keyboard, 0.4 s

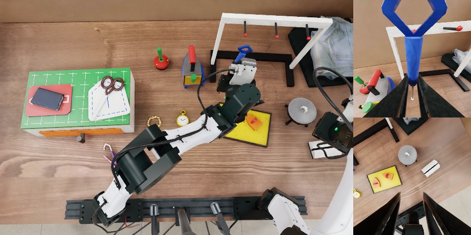R 400 657 180, 16 94 31, 85 3 -53, 42. L 184 693 405, 14 17 98, 99 7 -15, 16. Camera 903, 0 95 32, 100 0 0

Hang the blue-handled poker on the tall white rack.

R> f1 L> d6 f4 w17 k1 q1 l1 x16
